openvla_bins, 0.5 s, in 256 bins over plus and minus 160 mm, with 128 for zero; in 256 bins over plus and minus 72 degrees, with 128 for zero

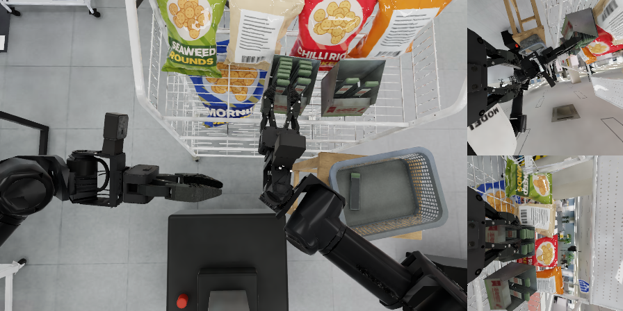R 113 -160 619, 12 -93 34, 99 13 2, 29. L -31 62 499, 100 7 1, 0 17 -99, 43. Camera 697, 3 -11 -99

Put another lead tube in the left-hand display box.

128 128 128 128 128 128 119 128 128 128 128 128 128 118
